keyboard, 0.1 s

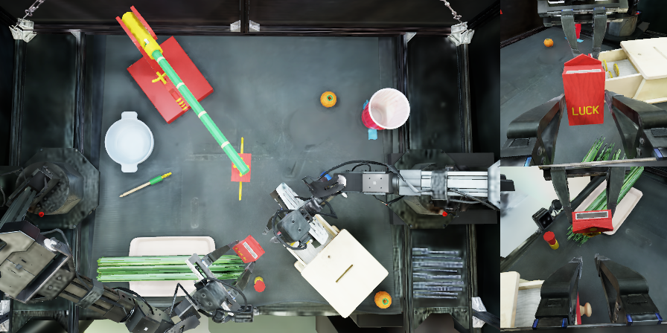R 65 854 -99, -63 55 -55, -64 3 76, 15. L 2 859 -142, 73 29 61, 64 1 -77, 49. Camera 1005, 2 100 6, 100 -2 0

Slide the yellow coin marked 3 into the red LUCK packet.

R> d6 f3 s2 i2 q1 l3 z2 L> x44
